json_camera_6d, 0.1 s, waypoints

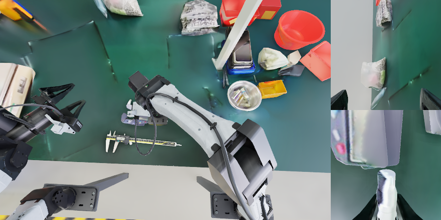R -23 26 606, 2 29 96, 3 -96 29, 18. L -282 -45 470, 61 -64 47, 2 60 80, 72. Camera 624, -2 -31 -95
{"right": {"position": [-0.023, 0.026, 0.606], "rotation": [-0.999, -0.018, 0.031, 0.027, -0.956, 0.291], "gripper": 0.018}, "left": {"position": [-0.282, -0.045, 0.470], "rotation": [0.794, 0.474, -0.382, 0.024, 0.603, 0.798], "gripper": 0.072}}

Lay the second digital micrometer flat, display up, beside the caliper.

{"right": {"position": [-0.024, 0.033, 0.615], "rotation": [-0.998, -0.045, 0.041, 0.056, -0.946, 0.319], "gripper": 0.000}, "left": {"position": [-0.281, -0.045, 0.471], "rotation": [0.786, 0.478, -0.391, 0.024, 0.609, 0.793], "gripper": 0.072}}
